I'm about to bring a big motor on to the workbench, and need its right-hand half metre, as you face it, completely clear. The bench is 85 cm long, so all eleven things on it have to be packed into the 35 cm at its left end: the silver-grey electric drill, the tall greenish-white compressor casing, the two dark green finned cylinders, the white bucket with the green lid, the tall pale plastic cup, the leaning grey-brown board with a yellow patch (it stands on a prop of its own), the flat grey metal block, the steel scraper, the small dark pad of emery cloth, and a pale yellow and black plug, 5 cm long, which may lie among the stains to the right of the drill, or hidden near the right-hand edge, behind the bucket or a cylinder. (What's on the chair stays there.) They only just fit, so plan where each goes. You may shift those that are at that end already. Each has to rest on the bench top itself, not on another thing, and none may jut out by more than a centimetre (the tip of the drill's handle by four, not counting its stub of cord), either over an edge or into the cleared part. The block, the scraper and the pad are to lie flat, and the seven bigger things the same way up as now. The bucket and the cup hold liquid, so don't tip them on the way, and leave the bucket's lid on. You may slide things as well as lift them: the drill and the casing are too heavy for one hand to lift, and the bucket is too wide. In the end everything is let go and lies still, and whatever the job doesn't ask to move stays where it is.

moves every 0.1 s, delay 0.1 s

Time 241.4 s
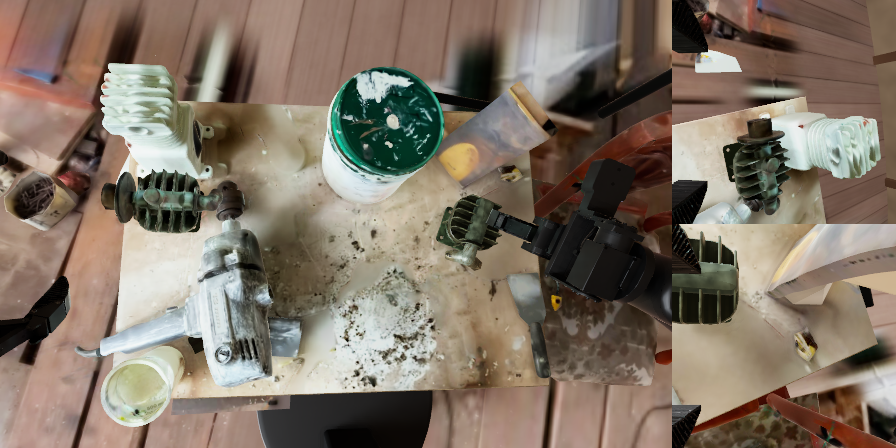C578 R598681281512594531593501463106e659619209 L413654263515574566598499479105e425542169

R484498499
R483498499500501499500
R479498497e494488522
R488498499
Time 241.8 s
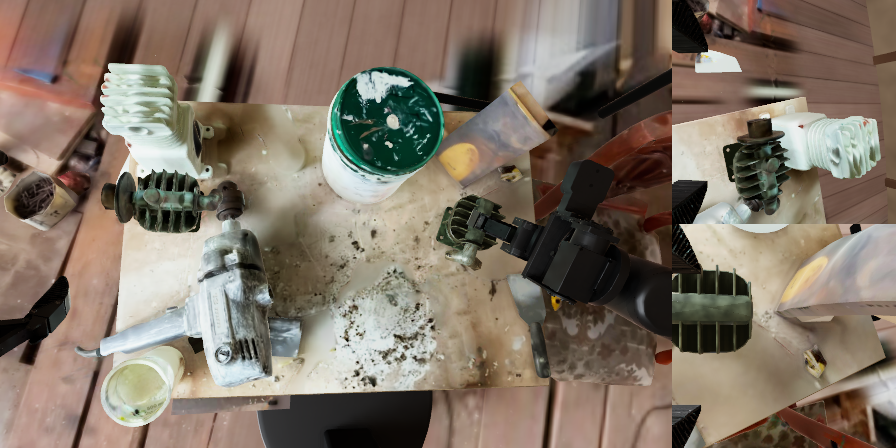C578 R591680280512594531593500462106e657616216 L413654263515574566598499479105e424542169

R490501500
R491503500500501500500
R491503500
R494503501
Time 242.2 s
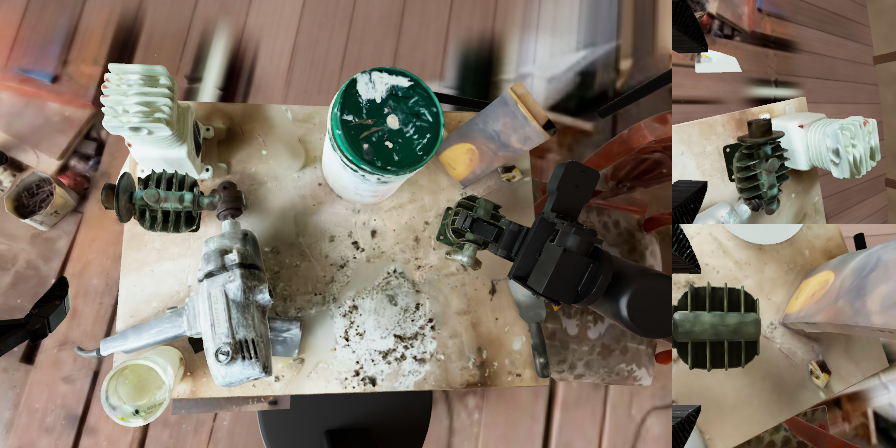C578 R587681280512594531592501462106e655614220 L413654263515574566598499479105e424542169

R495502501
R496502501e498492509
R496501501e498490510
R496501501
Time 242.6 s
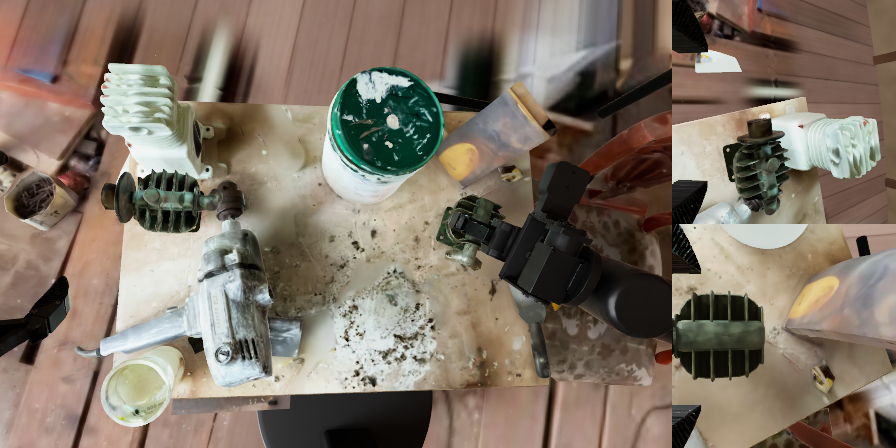C578 R585682280512594531592500462106e654613223 L413654263515574566598499479105e424542169

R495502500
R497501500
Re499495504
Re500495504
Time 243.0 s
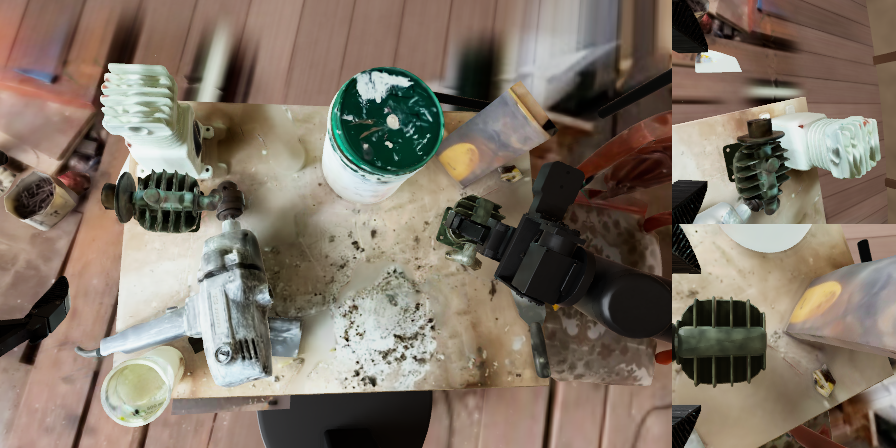C578 R583682280512594531592500462106e653612224 L413654263515574566598499479105e424542169

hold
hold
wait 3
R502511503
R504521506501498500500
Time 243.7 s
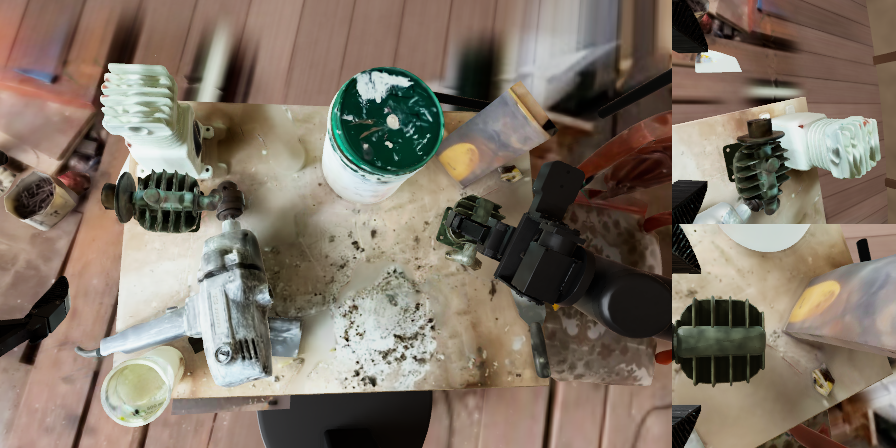C578 R584683281512594532593501462106e653612225 L413654263515574566598499479105e424542169

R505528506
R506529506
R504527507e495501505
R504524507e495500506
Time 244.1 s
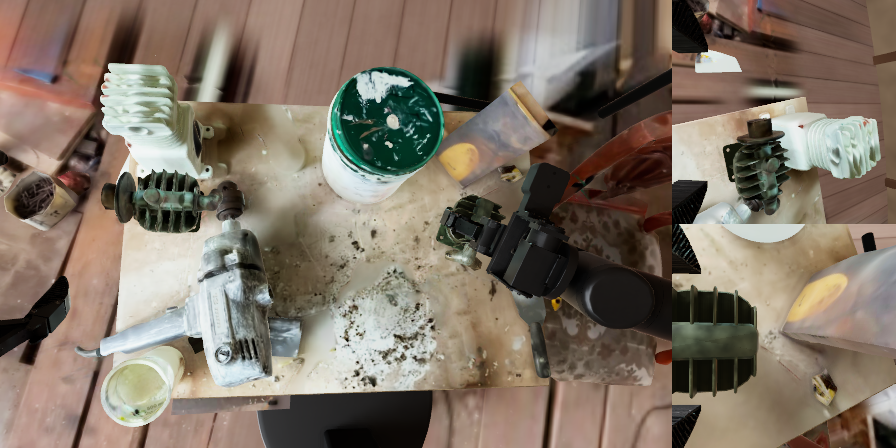C578 R585694284511594532593501464106e652613224 L413654263515574566598499479105e424542169

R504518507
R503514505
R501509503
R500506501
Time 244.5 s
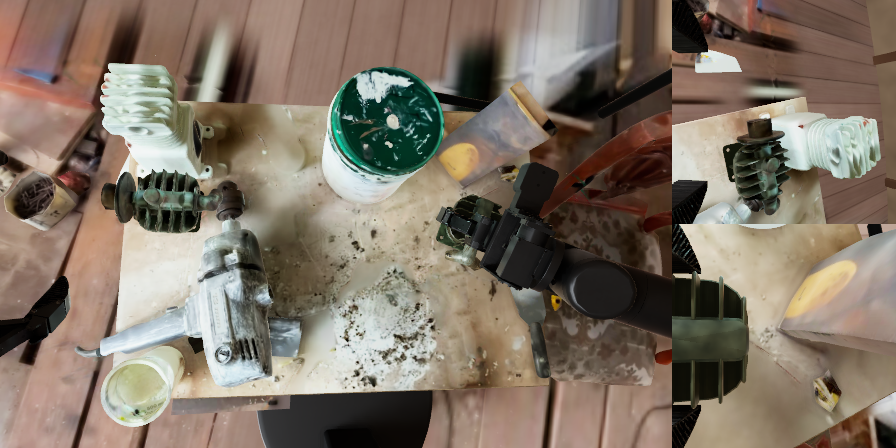C578 R586700286512594532593501463106e651614226 L413654263515574566598499479105e424542169

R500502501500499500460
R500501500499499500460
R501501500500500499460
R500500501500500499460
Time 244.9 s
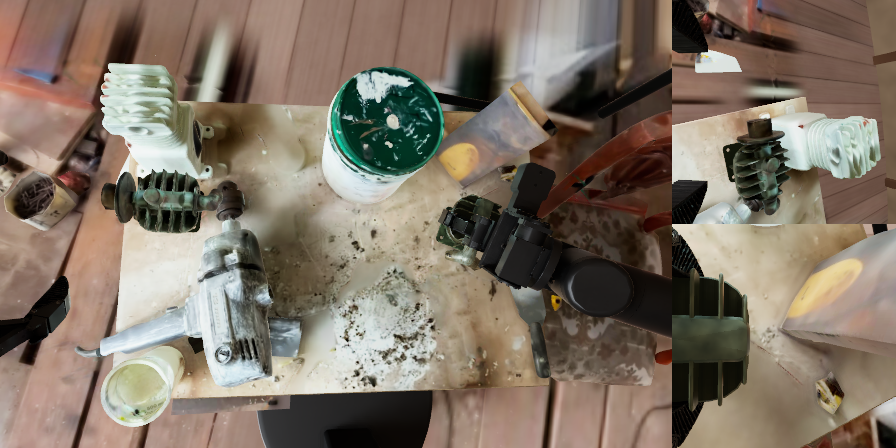C578 R586701286512594532593500464088e650614226 L413654263515574566598499479105e424542169

R500500501500500500460
R501500501500500500460
R500495501
R500491500
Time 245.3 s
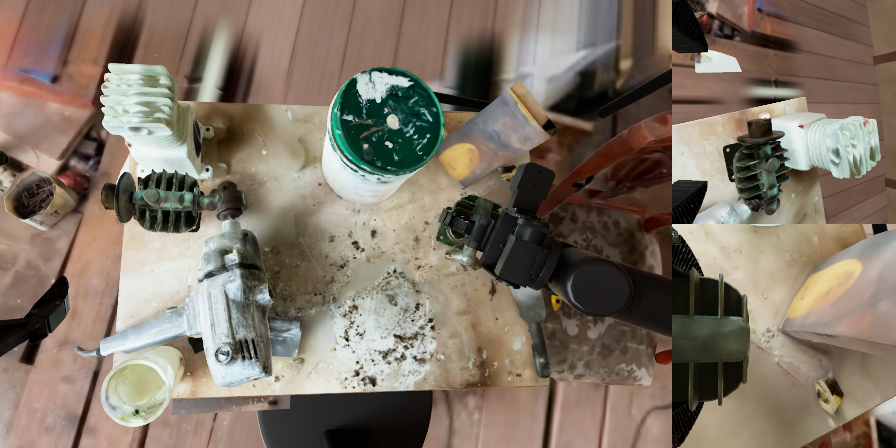C578 R586701286512594532593500464088e651613226 L413654263515574566598499479105e424542169

R500483501
R498475504e505486505
R497479507e503488505
R498488507
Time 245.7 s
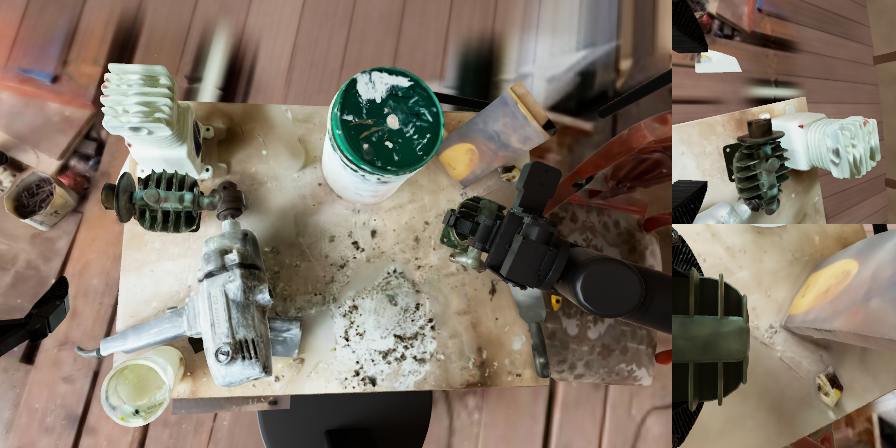C578 R587695285512594531593500464088e652611226 L413654263515574566598499479105e424542169

R499495503
R498495503
R498495503
R498495503
R499497503
